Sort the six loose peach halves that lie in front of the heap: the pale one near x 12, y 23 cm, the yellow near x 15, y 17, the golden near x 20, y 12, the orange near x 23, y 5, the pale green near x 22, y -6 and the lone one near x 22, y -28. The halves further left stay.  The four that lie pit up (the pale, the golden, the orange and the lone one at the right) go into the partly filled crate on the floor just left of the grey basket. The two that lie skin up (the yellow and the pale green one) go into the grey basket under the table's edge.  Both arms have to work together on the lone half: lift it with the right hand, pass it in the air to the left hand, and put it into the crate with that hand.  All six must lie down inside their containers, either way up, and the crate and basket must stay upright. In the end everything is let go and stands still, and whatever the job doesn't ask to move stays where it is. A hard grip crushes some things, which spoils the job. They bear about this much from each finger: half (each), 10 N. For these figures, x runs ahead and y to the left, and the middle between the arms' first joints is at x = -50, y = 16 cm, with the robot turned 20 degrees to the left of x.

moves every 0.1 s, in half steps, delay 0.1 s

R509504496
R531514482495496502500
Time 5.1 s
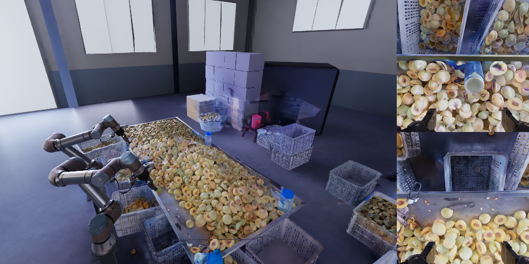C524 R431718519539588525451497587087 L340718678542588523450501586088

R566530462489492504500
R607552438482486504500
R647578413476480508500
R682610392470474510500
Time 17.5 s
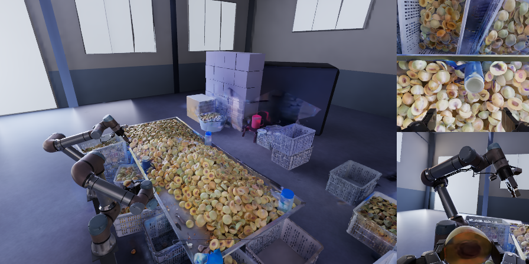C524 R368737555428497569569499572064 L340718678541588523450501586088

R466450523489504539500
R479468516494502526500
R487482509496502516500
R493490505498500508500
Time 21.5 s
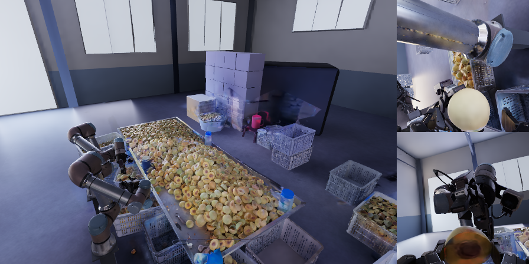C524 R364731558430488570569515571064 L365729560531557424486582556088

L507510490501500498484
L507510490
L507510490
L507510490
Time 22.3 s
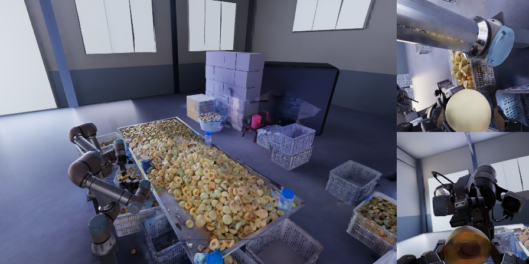C524 R364731558430488570569515571064 L366731557531557424487582556072

L504508491
L504506491
L504506493
L504506493
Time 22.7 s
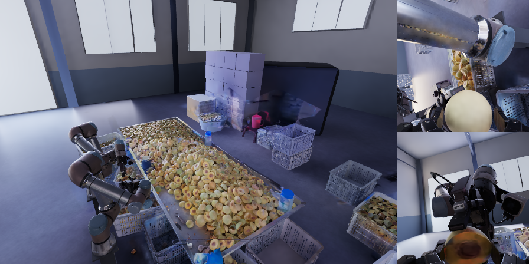C524 R364731558430488570569515571064 L366732556531557424487582556072

L504506493
L504504496
L504504496
L504504496
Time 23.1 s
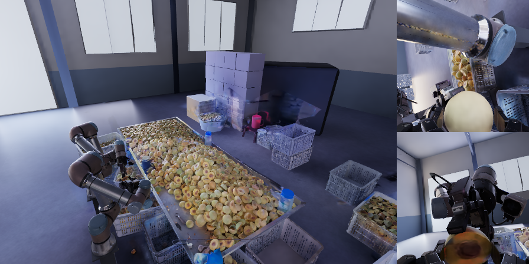C524 R364731558430488570569515571064 L367733555531557424487582556072

L503504495
L504504493
L504504493
L504506493
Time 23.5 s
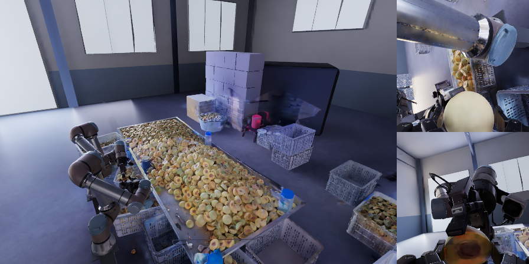C524 R364731558430488570569515571064 L367733554531557424487582556072

L503504495
L504504497
L503502499
hold
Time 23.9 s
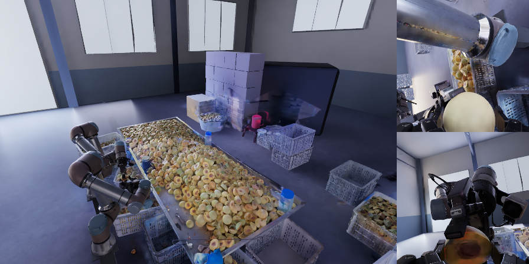C524 R364730558430488570569515571064 L367734554531557424487582556072

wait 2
L500500500500500500492
L500500500500500500492
L500500500500500500492
hold
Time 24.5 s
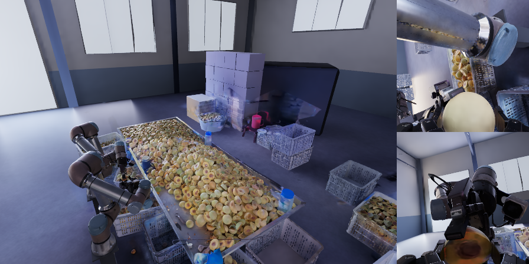C524 R364730558430488570569515571064 L367734554532557424487582556065

hold
hold
hold
R500500500500500500524
R500500500500500500524
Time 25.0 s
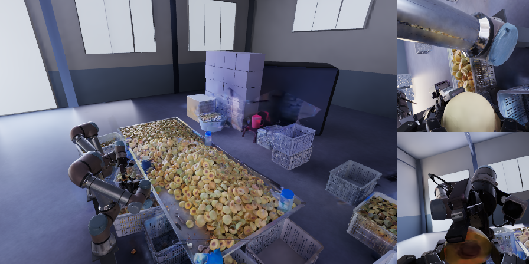C524 R364731558430488570569515571064 L367734554532557424487582556064

R500500500500500500524
R500500500500500500523
R500500500500500500509
hold
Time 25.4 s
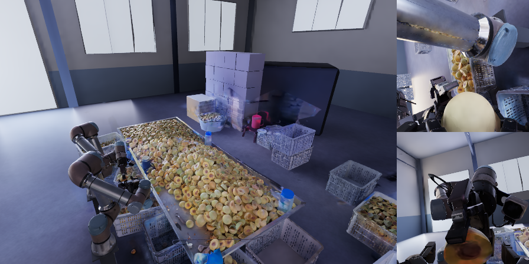C524 R364730558430488570569515571087 L367734554531558425487581557064

hold
R505500498501502498500
R521502490500506496500
R542504479499512488500
R569506461496518480500
R596510438494526472500
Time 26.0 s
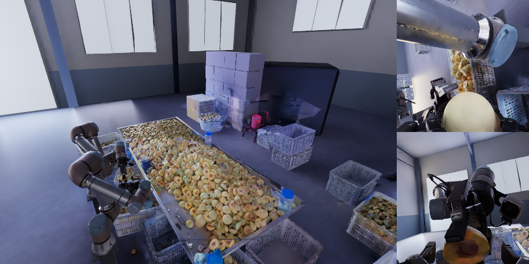C524 R367731557432490573572513569087 L367734554532557424487581556064

R621512415491534464500
R639514388488540458500
R654516358481546453500
R659516327474552449500
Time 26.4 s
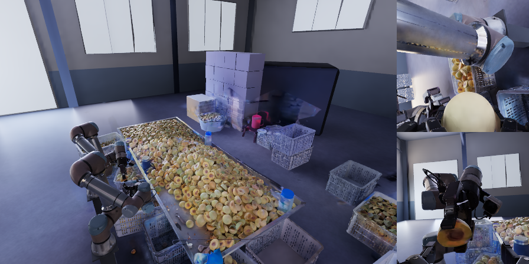C524 R382732546443502582582504557087 L367734554532557424487581556064

R655516294466558447500
R616512332471546461500
R603510308465548462500
R589508283460550464500
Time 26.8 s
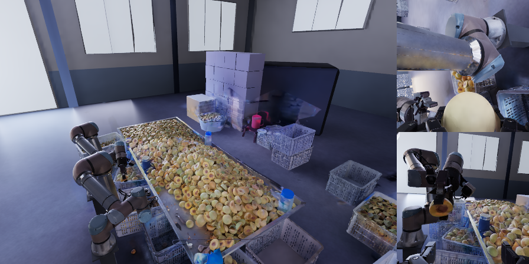C524 R399734525464522591592492538087 L367734554532557424487581556064

R577504243451558464500
R555502288458546472500
R534498267452550476500
R507494250447554480500
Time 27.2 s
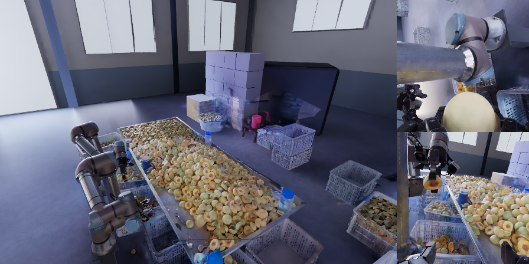C524 R409735498488541590597484520087 L367734554532557424487581556064

R480488224441560484500
R474488279452548489500
R448482273449550495500
R422476275449552499500
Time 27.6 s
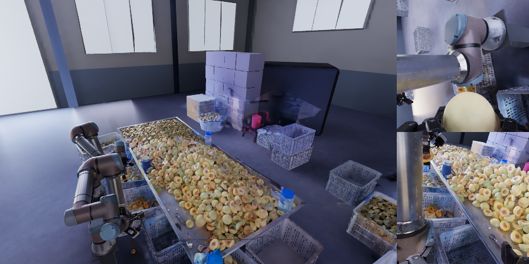C524 R407733468510560579598480502087 L367734554532557424487581557064

R397468269446554504500
R411474321457544505500
R396468332458544508500
R387466347462542510500
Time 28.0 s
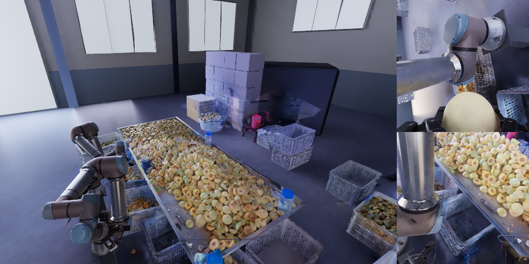C524 R397730443524574562597480486087 L367734554531557424487581556064

R379464357462542512500
R379464372464538513500
R391468396470532512500
R416474427477524511500
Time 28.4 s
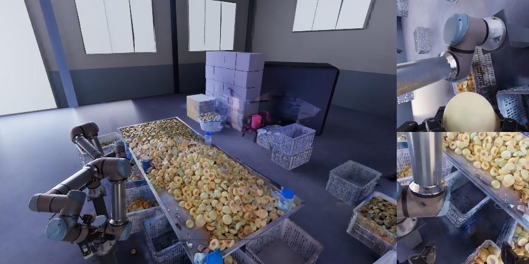C524 R383726427530584546594482473087 L367734554531557424487581556064

R443482453486516506500
R466490474491510504500
R482494487496504503500
R492498494
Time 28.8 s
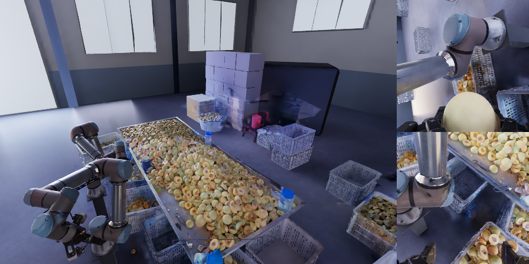C524 R377724421530587539593482468087 L367734554531557424487581556064

R496498496
hold
hold
hold
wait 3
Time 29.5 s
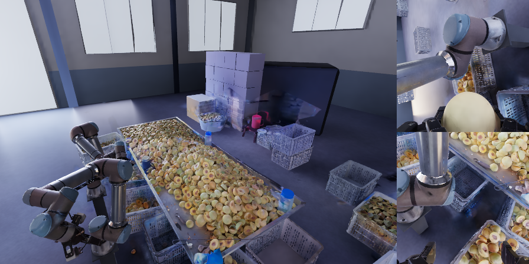C524 R376724421530587539593483468087 L367734554531558424487581557064

L515546519506492510500
L541662574521470533500
L552816665542440568500
L545794657540444563500
L528732628533454550500
L487798690542440568500
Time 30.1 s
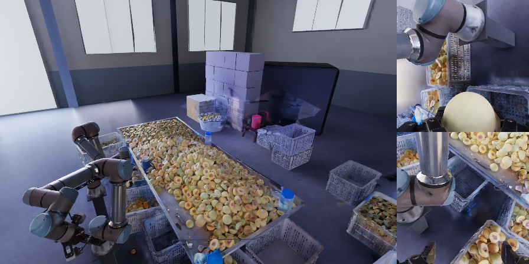C524 R376724421530587539593483468087 L374765569530574440458567562064

L480730651534452553500
L478680623526462542500
L431740682537448559500
L438686646530458547500
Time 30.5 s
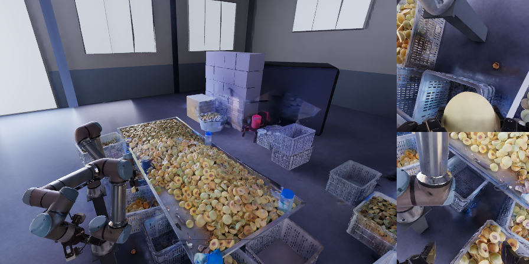C524 R376724421530587539593483468087 L372791586523587456435547559064

L392730692538446562500
L408672648529460548500
L402652637529462546500
L428602594521476530500
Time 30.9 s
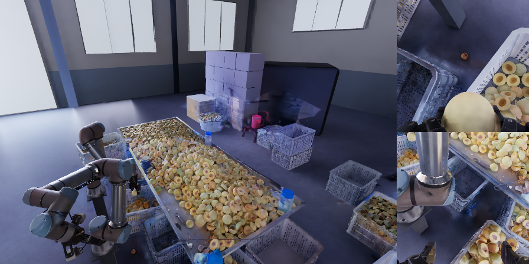C524 R376724421530587539593483468087 L361815606509596472416523549064

L450564560512484520500
L471536535508492511500
L485518517504496506500
L493508510
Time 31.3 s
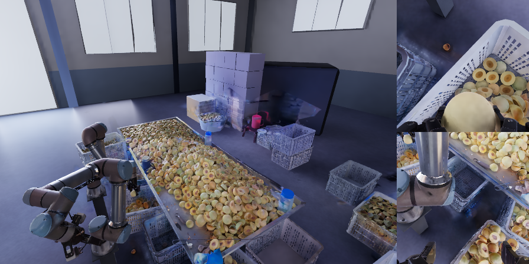C524 R376724421530587539593483468087 L355822613503597477412513545064

L496504504
L498502504
hold
hold
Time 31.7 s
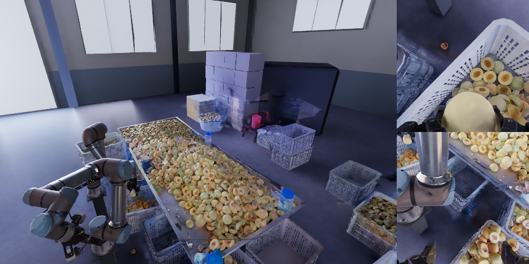C524 R376724421530587539593483468087 L355823613502598478411512545064

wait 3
L504506502500498500500
L504530509504496502500
L504564522508492506500
L502606541514488512500
L495646558521484517500
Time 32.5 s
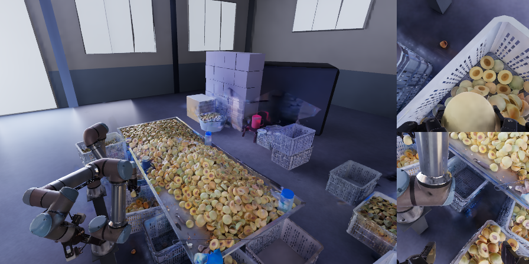C524 R376724421530587539593483468087 L355828615501598480410510543064

L483682574525482522500
L465706588529480523500
L444720597530480524500
L425720601530480524500
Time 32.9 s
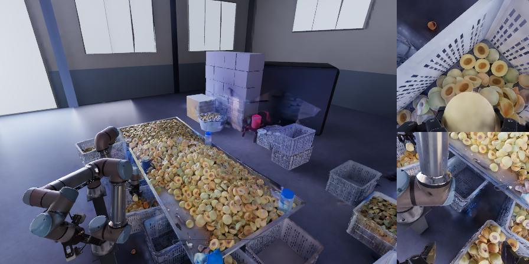C524 R376724421530587539593483468087 L353850624494599490407498536064

L408710599529480523500
L400688593527482522500
L404656579522486518500
L423614560517490515500
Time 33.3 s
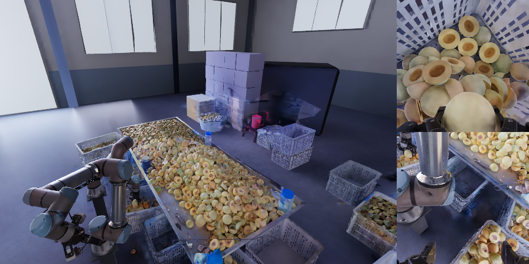C524 R376724421530587539593483468087 L343874635484599501405485528064

L446574540511494510500
L466542523506496505500
L483522512
L490510506
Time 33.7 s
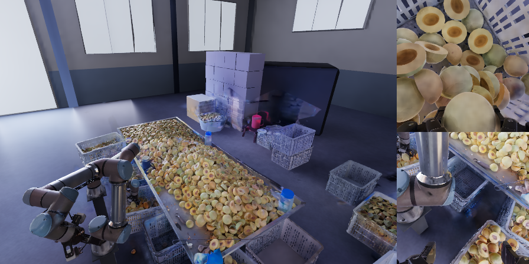C524 R376724421530587539593483468087 L337883640480598505405480525064

L496504503
hold
hold
hold
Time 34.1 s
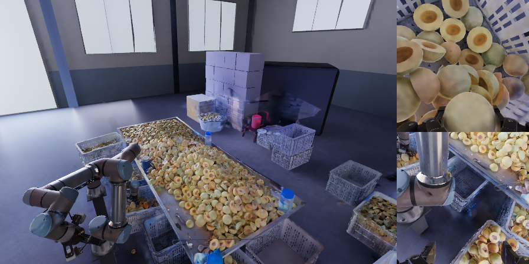C524 R376724421530587539593483468087 L336883640480598505405480524064

hold
L500500500500500500508
L500500500500500500508
L500500500500500500508
L500500500500500500508
hold
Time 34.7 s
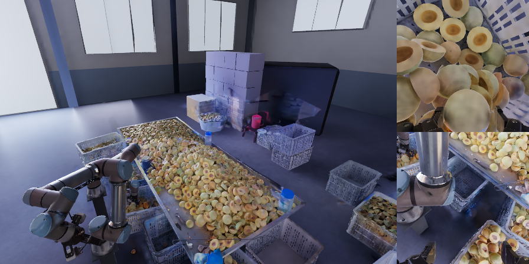C524 R376724421530587539593483468087 L336883640480598505405480524072

hold
hold
L503496499
L513482496
L531462491497500496500
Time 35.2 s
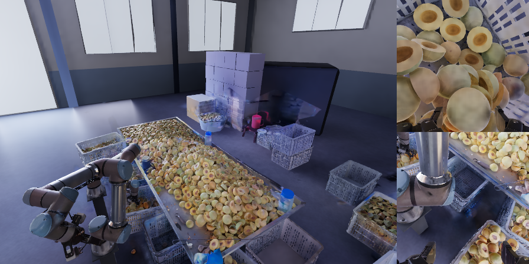C524 R376724421530587539593483468087 L336883640480598505405480524072

L549436487496500496500
L568408480493498492500
L579378477491498491500
L584350475489498490500
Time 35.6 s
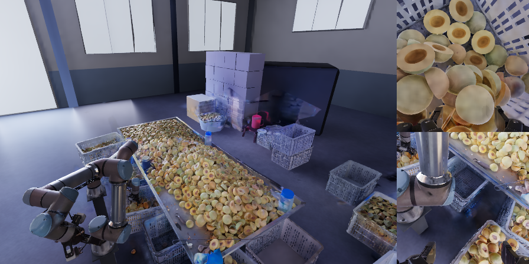C524 R376724421530587539593483468087 L342875639482598503405482524072

L582324474488498487500
L575302475487498487500
L561286477487496487500
L544274479487496487500
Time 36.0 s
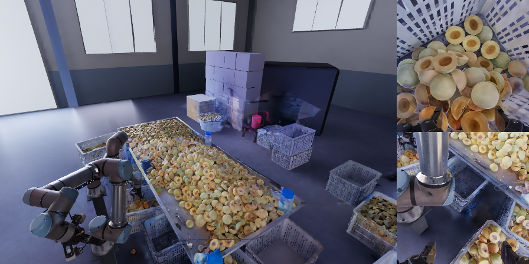C524 R376724421530587539593483468087 L352854636487599498404488524072

L524270483487496485500
L504274487487498485500
L486284488487498485500
L470300492488498487500
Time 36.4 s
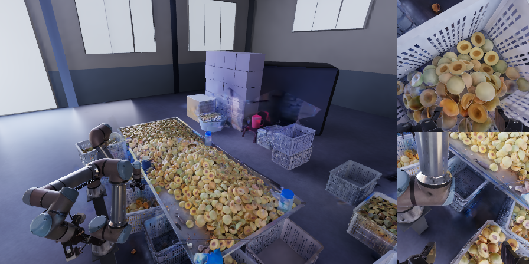C524 R376724421530587539593483468087 L355827634493600493403495523072

L461322494490498488500
L458348495491500491500
L460378495493500492500
L468412497495500493500
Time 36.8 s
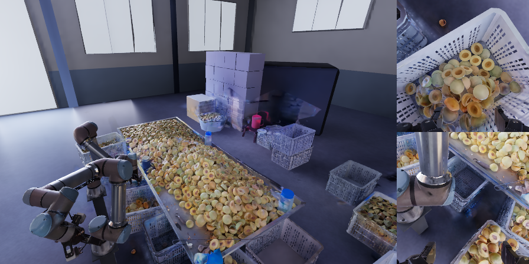C524 R376724421530587539593483468087 L351806633497599489403500522072

L477444497496500496500
L487466498
L494482499
L498490499
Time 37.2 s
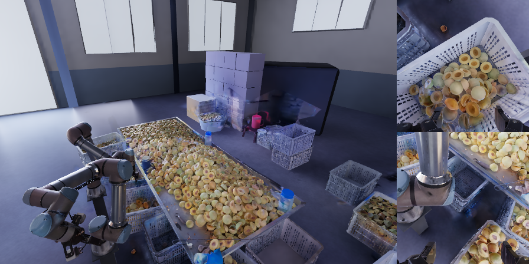C524 R376724421530587539593483468087 L348800633499599488403502522072

L500494500
hold
hold
hold
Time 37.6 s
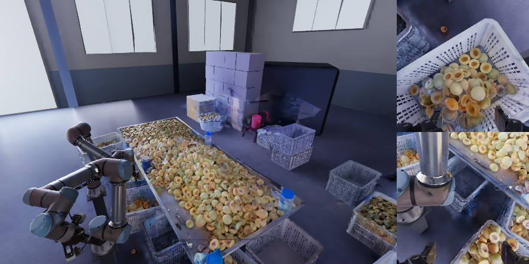C524 R376724421530587539593483468087 L348799633499599487403502522072

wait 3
L509500500503500499500
L539494502507502499500
L585488500516506499500
L640482497526510497500
L698480490536514496500
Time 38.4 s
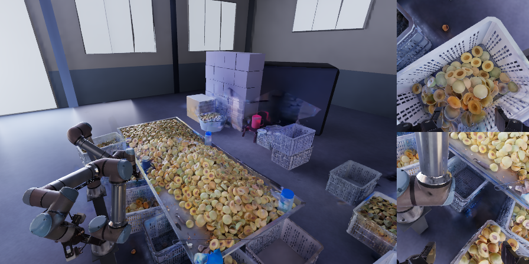C524 R376724421530587539593483468087 L354798633500600491403502524072

L750482475544516493500
L707488476535514493500
L735496459540516491500
L759506438544518488500
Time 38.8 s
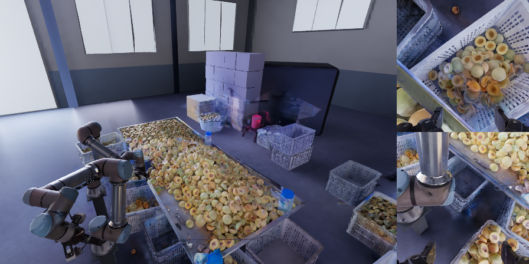C524 R376724421530587539593483468087 L381796631502600507405500530072

L710508447536514491500
L738520423540516487500
L752534403544518484500
L701530415536514487500
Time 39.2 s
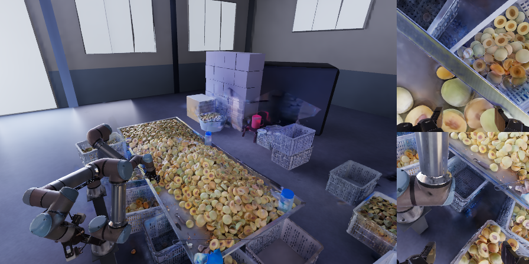C524 R376724421530587539593483468087 L409797624508597523407499536072

L714542395538516483500
L712552380538516481500
L710562366539518479500
L662552391530514484500
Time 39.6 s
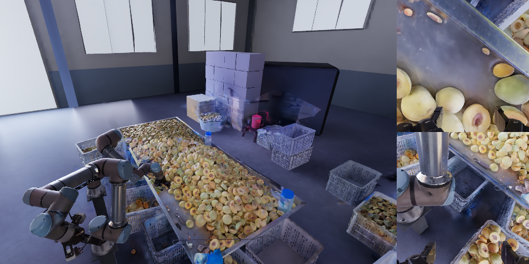C524 R376724421530587539593483468087 L436802611517591537409500542072

L643552393528512485500
L615548405524510488500
L588540423519508489500
L559530445513506493500
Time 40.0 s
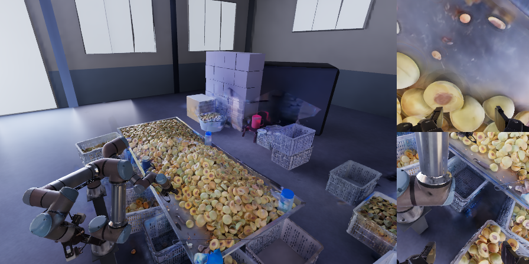C524 R376724421530587539593483468087 L453808599525585546412500547072

L535520466509504496500
L518512482
L507506490
L503504495
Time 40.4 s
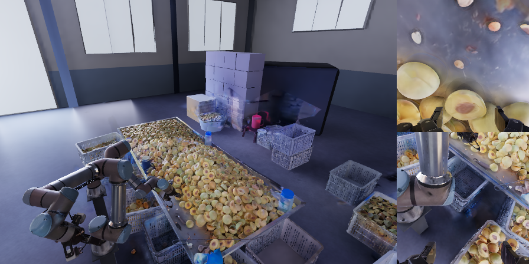C524 R376724421530587539593483468087 L457810595527583549412500548072

L502504496
L499502497
L499502497
hold
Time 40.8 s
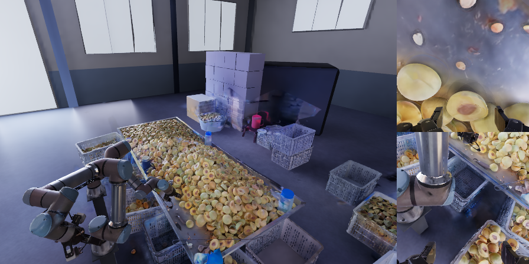C524 R376724421530587539593483468087 L457810595527583549412500548072

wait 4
L504502506500496500508
L505504512500492500508
L506508514500490500508
L510510516500488500508
L510512516500490500500
